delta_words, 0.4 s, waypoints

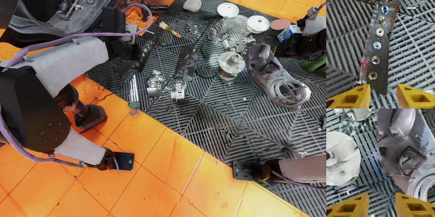R 448 376 337, 7 89 45, 99 0 -16, 27. L -145 433 418, 13 77 62, 98 0 -21, 28. Camera 565, -3 95 31, 100 3 0

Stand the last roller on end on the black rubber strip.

R close 1 L right 4 up 18 near 6 tipaway 1 cw 1 close 1
